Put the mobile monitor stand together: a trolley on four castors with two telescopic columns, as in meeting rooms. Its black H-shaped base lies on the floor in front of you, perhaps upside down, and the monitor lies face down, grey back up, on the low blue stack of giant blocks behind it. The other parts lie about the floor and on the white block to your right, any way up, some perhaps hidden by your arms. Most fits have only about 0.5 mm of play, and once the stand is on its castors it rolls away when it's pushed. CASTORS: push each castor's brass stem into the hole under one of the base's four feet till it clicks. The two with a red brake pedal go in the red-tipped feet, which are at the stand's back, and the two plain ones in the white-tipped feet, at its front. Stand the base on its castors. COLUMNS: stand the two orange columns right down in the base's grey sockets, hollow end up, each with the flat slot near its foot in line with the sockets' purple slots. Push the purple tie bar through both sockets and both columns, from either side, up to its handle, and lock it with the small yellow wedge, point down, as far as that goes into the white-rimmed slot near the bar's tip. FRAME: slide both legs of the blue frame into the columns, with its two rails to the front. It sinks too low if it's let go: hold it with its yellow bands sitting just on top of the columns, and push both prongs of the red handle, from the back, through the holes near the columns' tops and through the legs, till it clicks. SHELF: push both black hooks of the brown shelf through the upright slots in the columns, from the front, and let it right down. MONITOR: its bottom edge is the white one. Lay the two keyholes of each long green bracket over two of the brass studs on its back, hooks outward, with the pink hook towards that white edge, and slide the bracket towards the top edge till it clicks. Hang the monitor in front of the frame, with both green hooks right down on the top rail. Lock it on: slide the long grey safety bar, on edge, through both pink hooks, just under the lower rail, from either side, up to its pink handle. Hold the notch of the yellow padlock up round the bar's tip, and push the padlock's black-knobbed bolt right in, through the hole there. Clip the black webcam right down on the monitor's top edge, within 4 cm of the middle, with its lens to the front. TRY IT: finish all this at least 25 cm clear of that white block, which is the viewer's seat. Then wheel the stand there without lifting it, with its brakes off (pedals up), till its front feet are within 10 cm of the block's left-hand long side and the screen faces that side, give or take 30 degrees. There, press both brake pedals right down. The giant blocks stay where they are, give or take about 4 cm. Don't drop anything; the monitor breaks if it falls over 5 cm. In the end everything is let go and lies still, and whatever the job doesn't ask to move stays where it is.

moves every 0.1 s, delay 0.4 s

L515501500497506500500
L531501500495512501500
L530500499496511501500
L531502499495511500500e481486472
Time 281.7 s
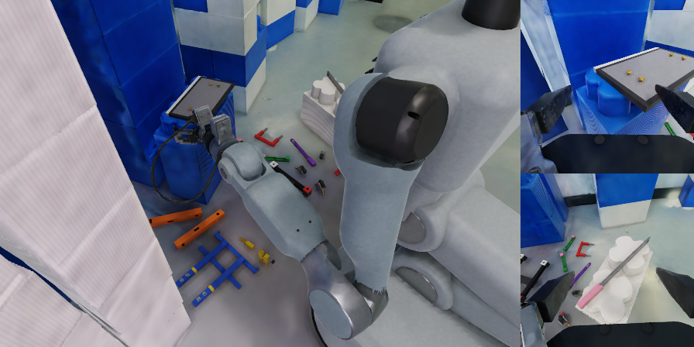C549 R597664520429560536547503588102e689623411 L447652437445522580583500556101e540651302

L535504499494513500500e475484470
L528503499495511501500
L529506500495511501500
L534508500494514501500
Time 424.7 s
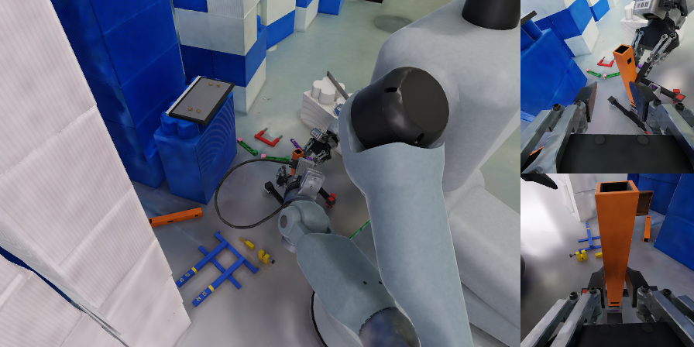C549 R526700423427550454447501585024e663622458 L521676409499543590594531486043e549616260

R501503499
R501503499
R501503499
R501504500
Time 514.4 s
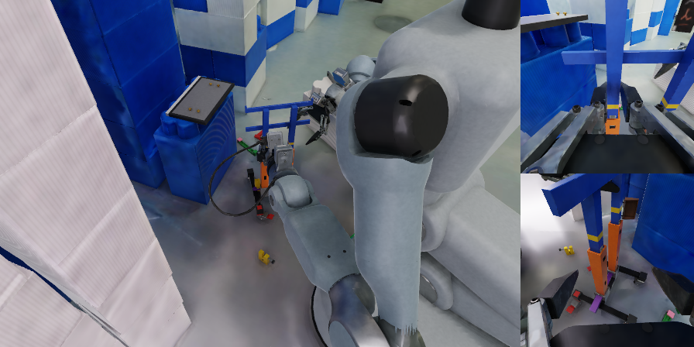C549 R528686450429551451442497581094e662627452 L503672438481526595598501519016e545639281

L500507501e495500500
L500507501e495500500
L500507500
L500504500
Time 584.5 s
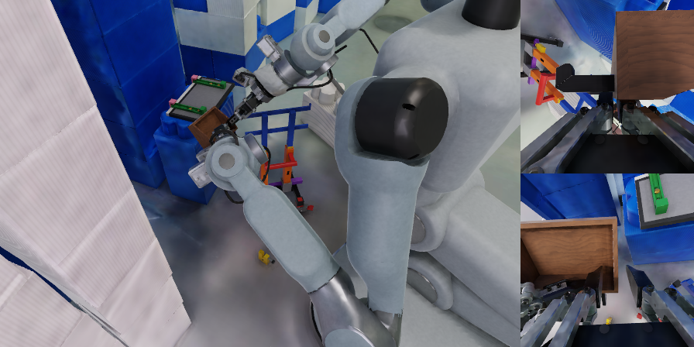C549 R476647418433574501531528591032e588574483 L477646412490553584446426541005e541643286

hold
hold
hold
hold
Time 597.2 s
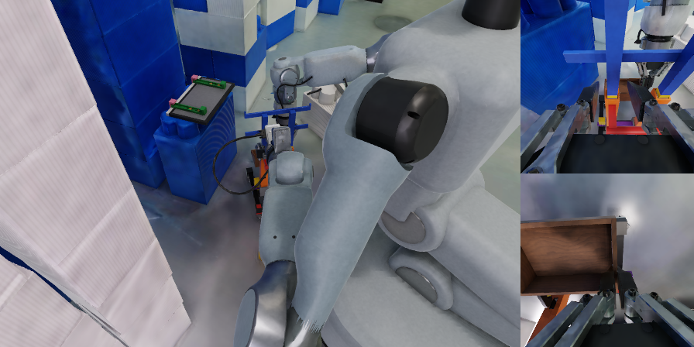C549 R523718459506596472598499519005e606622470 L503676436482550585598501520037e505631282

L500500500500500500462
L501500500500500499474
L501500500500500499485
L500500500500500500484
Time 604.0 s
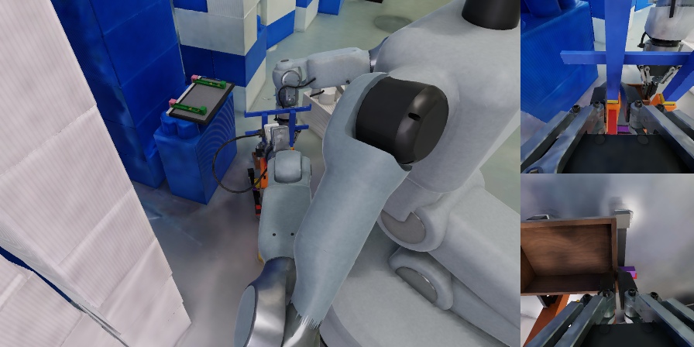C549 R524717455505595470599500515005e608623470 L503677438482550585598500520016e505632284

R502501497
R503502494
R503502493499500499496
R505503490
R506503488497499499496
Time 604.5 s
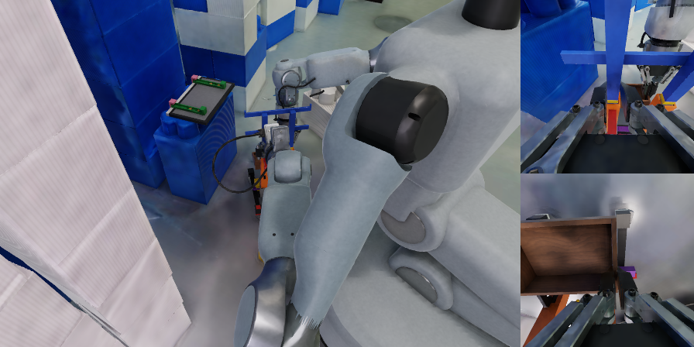C549 R524717455505595470599500515005e608623470 L503677438482550585598500520016e505632284

R506504486497499499496
R506504485497499499496
R506504483497499499496
R505504483497499499496
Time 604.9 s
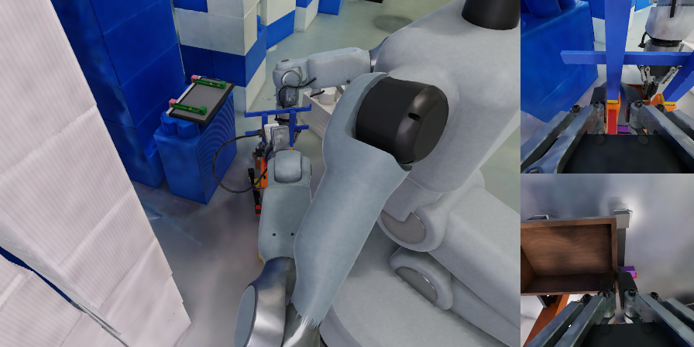C549 R524717454505595471599499514005e608623470 L503677438482550585598500520016e505632284

R500500500500500500496
R500500500
hold
hold
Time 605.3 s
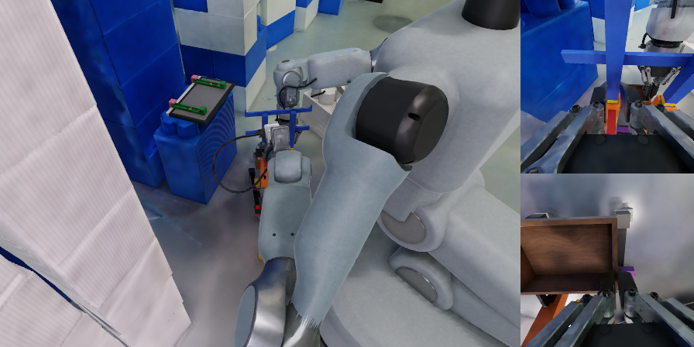C549 R525717454505595470599499513005e609624470 L503677438482550585598500520016e505632284

hold
R502501496
R503502493498499500496
R503502492
R504503489497499500496
R505503487497499500496
R505503486497498499496
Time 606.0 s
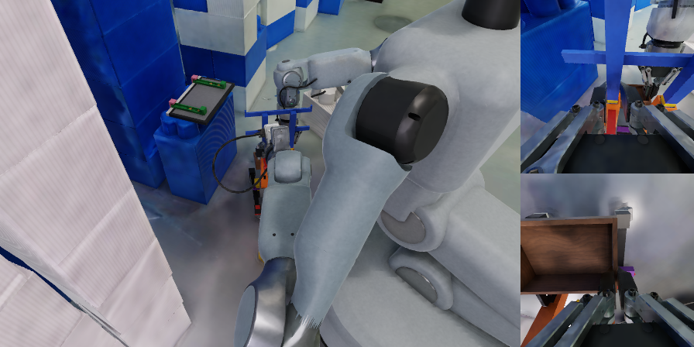C549 R525717454505595470599499514005e609624470 L503677438482550585598500520016e505632284

R505503484497498499496
R505503481497498499496
R505503479497499499495
R500500500500500500495
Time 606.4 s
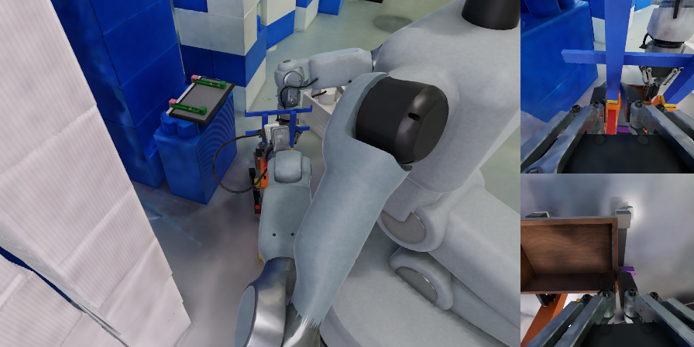C549 R525717454504595470599500514005e610624470 L503677438483550585598500520017e505632284

R500500500
hold
R500500498
hold
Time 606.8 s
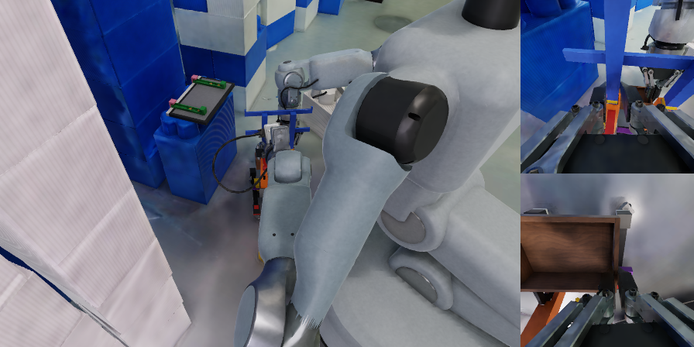C549 R525717452504595469599500514006e610624470 L503677438482550585598500520017e505632284

R501501495499499500495
R501502492498499500495
R501502491497499500495
R501503489497499500495
R502503486497498500495
R502502484
R502502481
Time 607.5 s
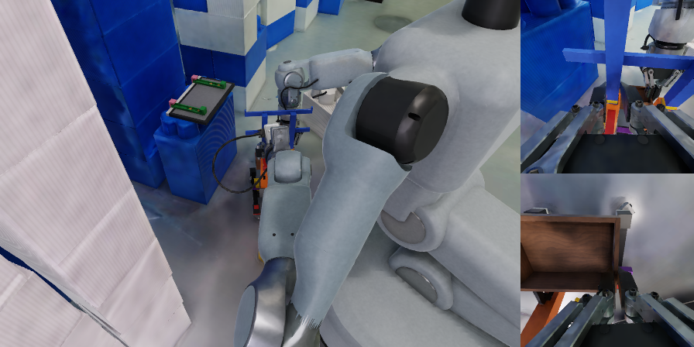C549 R525717452504595469599500514006e610624470 L503677438482550585598500520017e505632284

R500500500500500500495
R500500500
L502500501
hold
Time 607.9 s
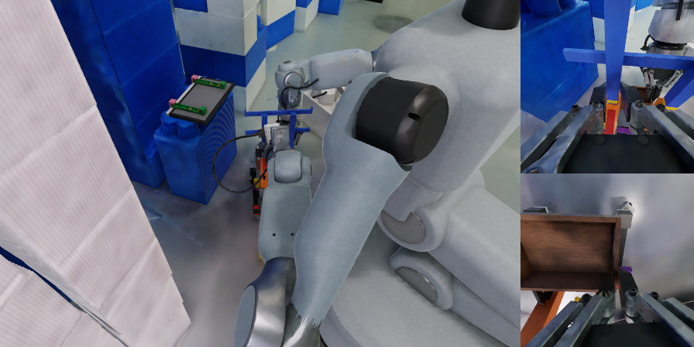C549 R526717452504595469599500514006e610624470 L502677438482550585598501521017e505632284

hold
R499500502
R499500506
R499500506
R498500507502500500495
R498501508
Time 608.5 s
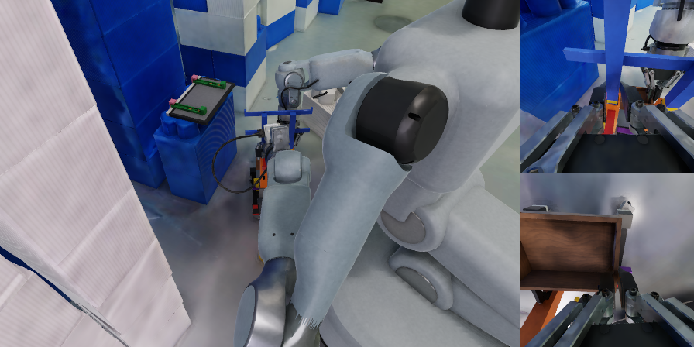C549 R526718452504595468599500514006e610624470 L502677438482550585598501520017e505632284

R498501507502500500495
R498501508505499500495
R497502509508498501496
R497501507507498501496
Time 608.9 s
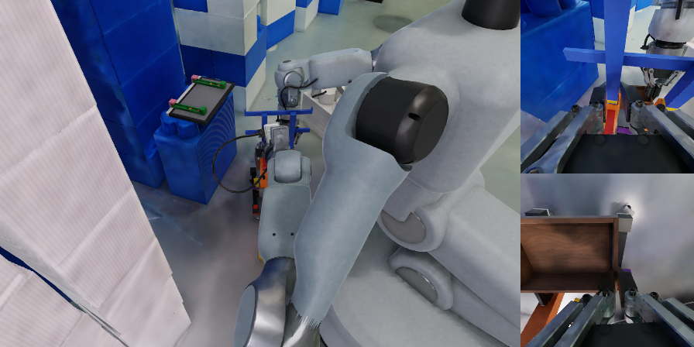C549 R525718454505595469599500515005e609624470 L502677438482550585598500520017e505632284

R499500505503499500496
R499500504
R499500504
R500500503
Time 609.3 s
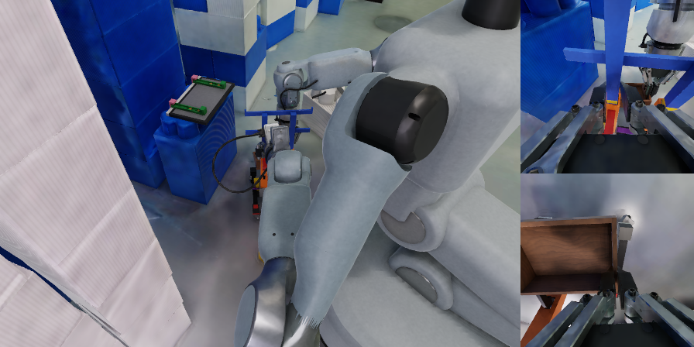C549 R525719456505597477598499517005e609623470 L503677438482550585598500520017e505633284

R500500503
R500500503
R500500503
R500500503
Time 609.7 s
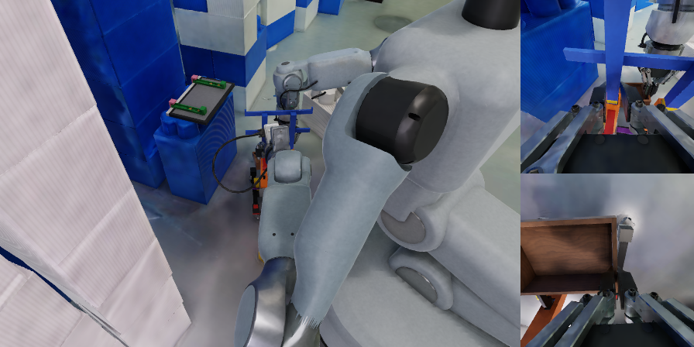C549 R524719457505597478598499518005e609623470 L503677438482550585598500520017e505633284

R500500503
R500500502
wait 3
R502500499500503500496
R503500496500506501496
R504501495500504501496
R505502493500504500496
R504501493499506500496
R504502494499504500496
R503501496
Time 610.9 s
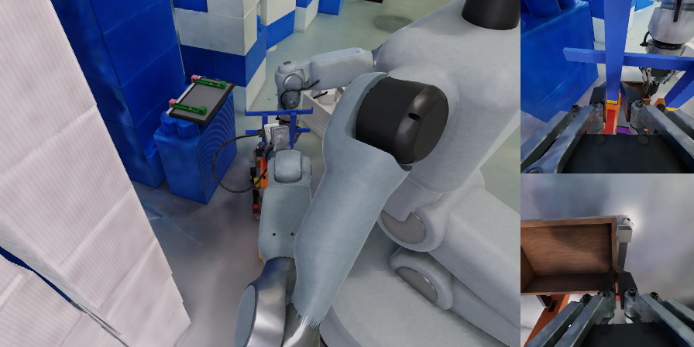C549 R525719456503598478599499512005e611623470 L503677438482550585598500520017e505633284

R501500497
hold
hold
hold
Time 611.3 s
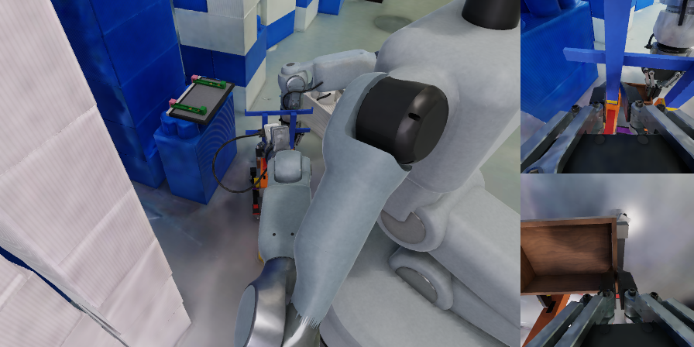C549 R526719455502597478600499507005e613624470 L503677438482550585598500520017e505633284

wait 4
R500501498
R500501497
R500501496
R500500496
R500500496
R501501497
R501501496
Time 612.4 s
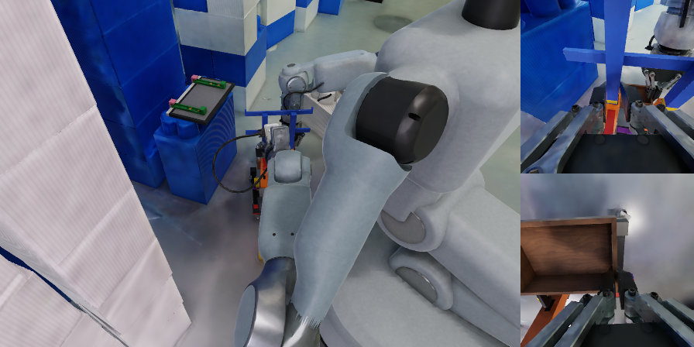C549 R526719454502597477600500506005e613625470 L503677438482550585598500520017e505633284

R501501496
R501500494
R501500491
R500500494
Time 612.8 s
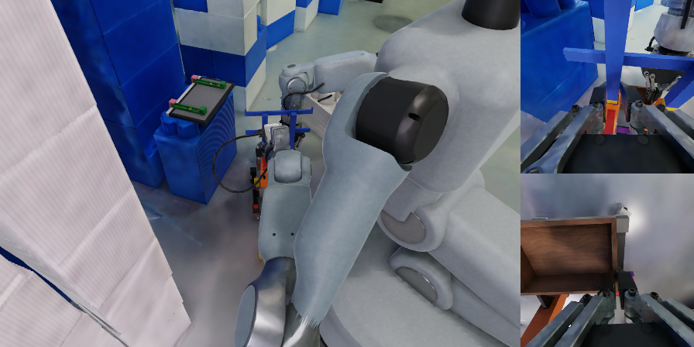C549 R526719452502597477600500506005e613625469 L503677438482550585598500520017e505633284

R500500493
R500500490
R500500491
R500500490
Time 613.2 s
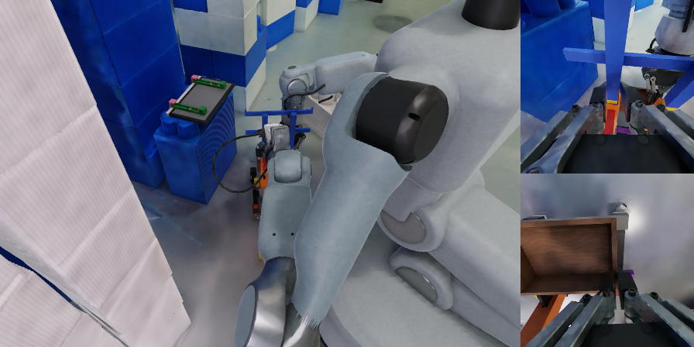C549 R527719451502597478600499506005e614625469 L503677438482550585598500520017e505633284

R500499492
R500499493
R500500493
R500500491
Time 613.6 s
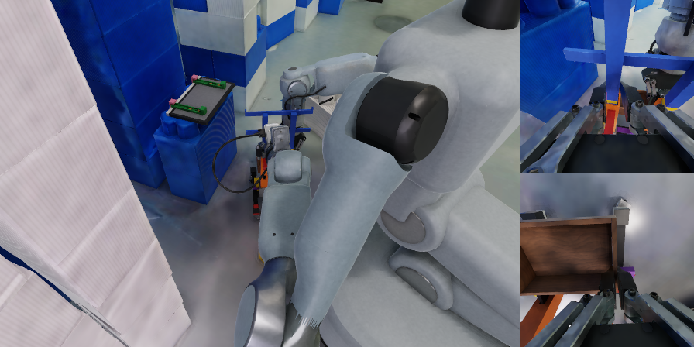C549 R527719449502597477600500506005e614626469 L503677438482550585598500520017e505633284

R499499493
R499499493
R500499492
R500500492
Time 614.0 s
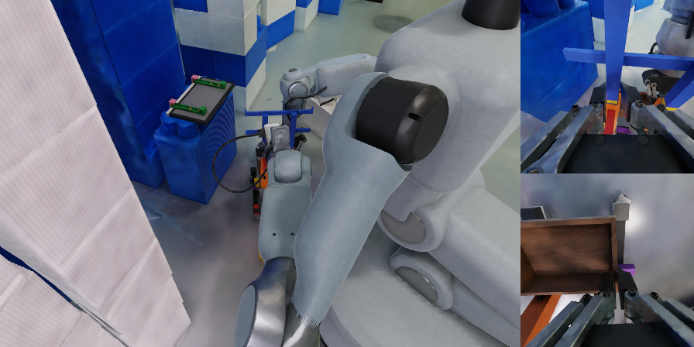C549 R527719447502597477600500506005e614626469 L503677438482550585598500520017e505633284

R500500494
R499500497
R499500498
R499500498
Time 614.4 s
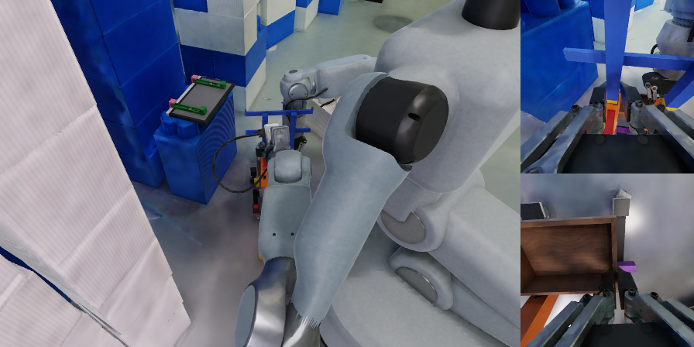C549 R527719445502597478600500506005e614626468 L503677438482550585598500520017e505633284

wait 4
R500499497
R500499496
R500501496
R500502497
R500504497
R500505497
R500505497
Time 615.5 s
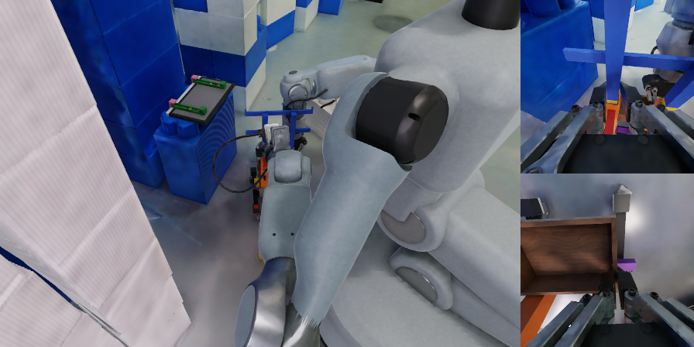C549 R527719444502597478600499506005e614627468 L503677438482550585598500520017e505633284

R500505497
R500505497
R501505497
R501504497
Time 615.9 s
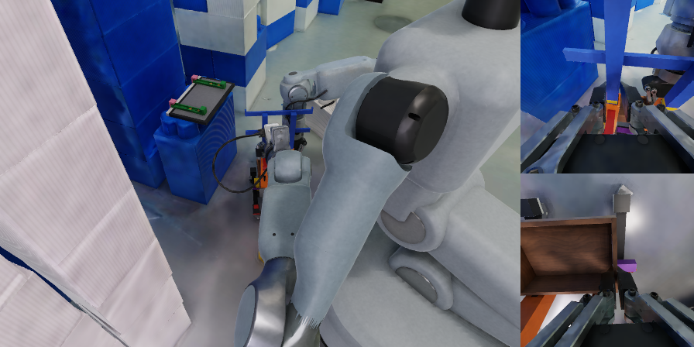C549 R527720444502597478600499506005e614627468 L503677438482550585598500520017e505633284

R500500500
hold
hold
hold
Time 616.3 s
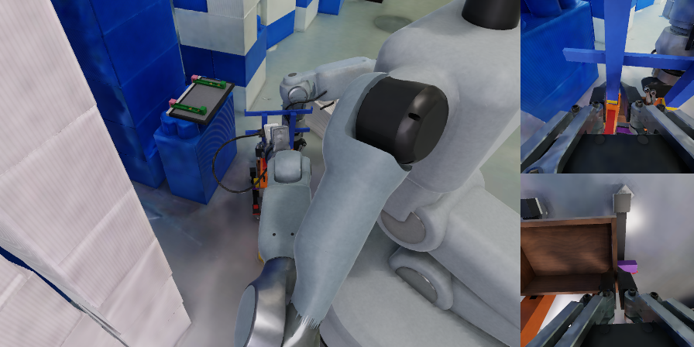C549 R526721444502597478600500507005e614627468 L502677438482550585598501520017e505633284

hold
R500500500500500500515
R500500500500500500515
R500500500500500500512
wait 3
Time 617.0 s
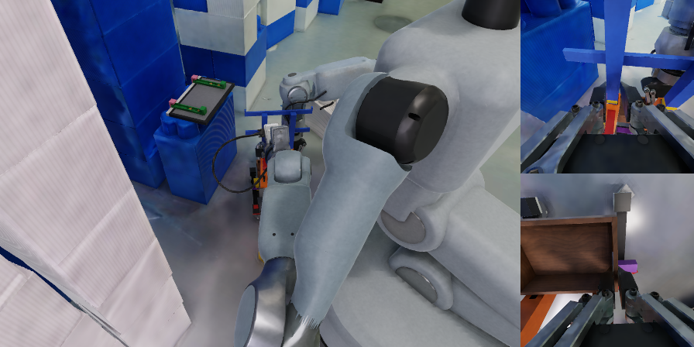C549 R526721444502597477600500507015e613627468 L503677438482550585598500520017e505633284

hold
R501487505
R501474509
R500469521504498503500
R502473528506496504500
R503484520504497502500
